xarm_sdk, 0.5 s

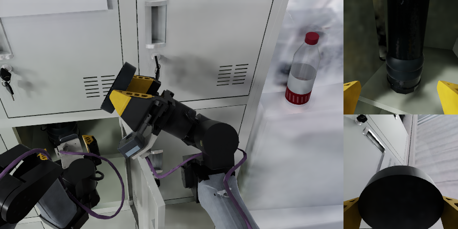R 240 -83 654, 36 84 41, -87 14 48, 86. L 413 68 301, 95 29 -5, 29 -96 2, 93. Camera -230 -77 1112, 66 -13 -74, -16 -99 3
right.set_servo_cartesian([240.2, -83.3, 654.2, 49.2, 50.9, 123.1])
right.set_gripper_position(787)
left.set_servo_cartesian([413.0, 68.0, 300.7, 155.3, -86.6, 41.7])
left.set_gripper_position(848)

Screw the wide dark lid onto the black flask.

right.set_servo_cartesian([240.2, -83.2, 654.1, 49.3, 51.0, 123.2])
right.set_gripper_position(415)
left.set_servo_cartesian([426.7, 63.7, 295.6, 175.9, -86.1, 20.3])
left.set_gripper_position(850)
